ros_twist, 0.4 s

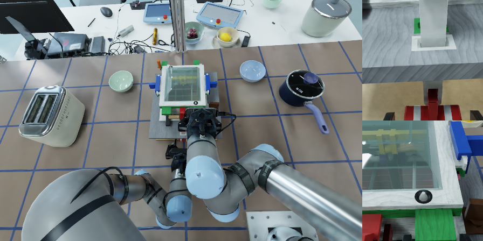R 449 -64 241, 77 -3 -63, -4 -100 -1, 44. L 409 -3 73, 87 -5 -49, -5 -100 0, 66. Camera 182 -28 795, 41 4 -91, -2 -100 -6

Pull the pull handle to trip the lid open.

right_twist: {linear: {x: 0.078, y: -0.161, z: 0.077}, angular: {x: -0.05, y: 0.44, z: -0.30}}
right_gripper: {position: 0.043}
left_twist: {linear: {x: -0.001, y: 0.001, z: 0.001}, angular: {x: 0.00, y: 0.00, z: 0.00}}
left_gripper: {position: 0.066}
